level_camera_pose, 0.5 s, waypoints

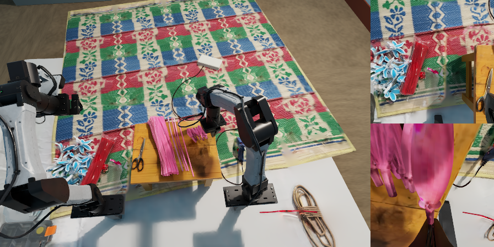R 113 877 455, 6 98 -20, 95 1 31, 3. L -429 613 425, -3 89 46, 100 0 8, 98. Camera 1186, -1 86 51, 100 1 0
R528719364506598480595501531003 L393653356497589546600500508098

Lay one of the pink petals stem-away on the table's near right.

R523719356514599498584489554000
